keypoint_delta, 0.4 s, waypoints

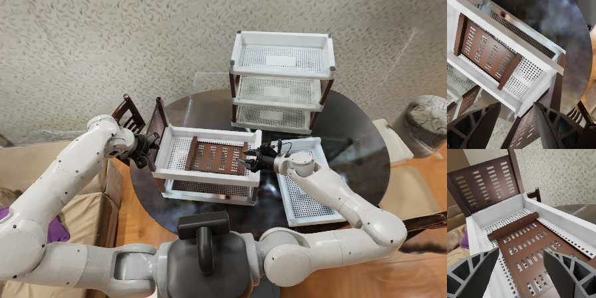R 60 919 587, -82 35 44, 54 25 80, 49. L -272 773 530, 20 89 41, -87 35 -36, 37. Camera 1256, -2 82 57, 100 2 0

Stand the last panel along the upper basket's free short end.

R607539476533531561575532532 L583585614468509460491535420
